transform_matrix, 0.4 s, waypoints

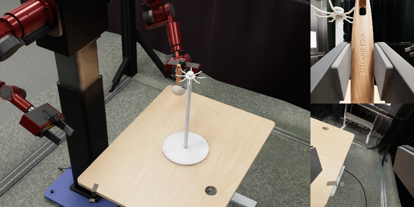R 286 -438 299, 93 0 -36, 13 -94 33, 78. L 486 90 326, 30 -90 33, -95 -31 3, 22. Camera 1204 -1306 1439, -40 67 -63, 86 51 0
right matrix: 0.338 0.131 0.932 0.286 0.354 -0.935 0.003 -0.438 0.872 0.329 -0.363 0.299; gripper: 0.078
left matrix: -0.077 -0.951 0.300 0.486 0.319 -0.309 -0.896 0.090 0.945 0.027 0.327 0.326; gripper: 0.022

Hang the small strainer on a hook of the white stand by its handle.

left matrix: -0.109 -0.956 0.274 0.492 0.363 -0.295 -0.884 0.094 0.925 0.003 0.379 0.337; gripper: 0.000
